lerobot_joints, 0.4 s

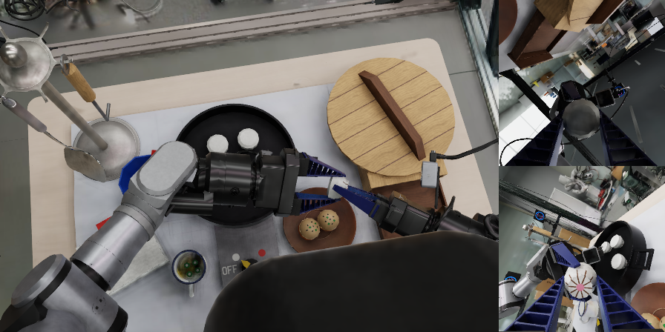R joints 19 -20 -7 -95 -117 64 -135, 284 -158 213, 66 75 -9, 27 -34 -90, 44. L joints -40 17 -47 -58 -53 -59 -121, 286 -153 211, -16 -97 -19, 74 -24 62, 45. Camera 140 26 967, 26 -4 -96, -16 -99 0
{"right_j1.pos": 19.0, "right_j2.pos": -19.6, "right_j3.pos": -7.3, "right_j4.pos": -95.3, "right_j5.pos": -117.2, "right_j6.pos": 64.5, "right_j7.pos": -134.5, "right_grip.pos": 42, "left_j1.pos": -39.9, "left_j2.pos": 17.5, "left_j3.pos": -47.4, "left_j4.pos": -57.8, "left_j5.pos": -52.6, "left_j6.pos": -59.1, "left_j7.pos": -121.2, "left_grip.pos": 43}

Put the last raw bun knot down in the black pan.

{"right_j1.pos": 19.0, "right_j2.pos": -19.6, "right_j3.pos": -7.3, "right_j4.pos": -95.3, "right_j5.pos": -117.1, "right_j6.pos": 64.5, "right_j7.pos": -134.5, "right_grip.pos": 54, "left_j1.pos": -39.8, "left_j2.pos": 17.5, "left_j3.pos": -47.5, "left_j4.pos": -58.0, "left_j5.pos": -52.6, "left_j6.pos": -59.2, "left_j7.pos": -121.2, "left_grip.pos": 0}
